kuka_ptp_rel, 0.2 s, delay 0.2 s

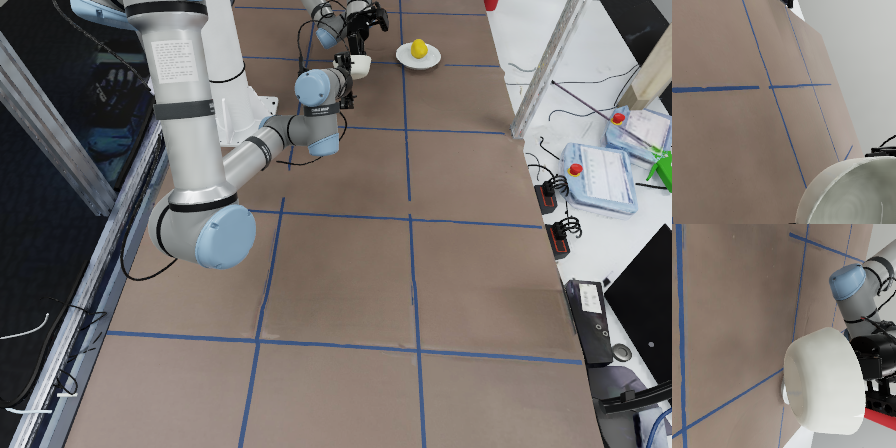R joints 33 -79 110 -18 105 -89, 403 -112 267, 29 82 -50, -10 55 83, 88. L joints -35 -119 -83 -180 -118 -83, 419 33 205, 3 -89 -46, -33 -44 83, 6. Camera 406 -1126 986, -3 57 -82, 100 5 -1

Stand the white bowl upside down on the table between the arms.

R: PTP_REL {A1 0.01, A2 -0.05, A3 -0.10, A4 0.18, A5 -0.03, A6 0.10}
L: GRIP(0.4)
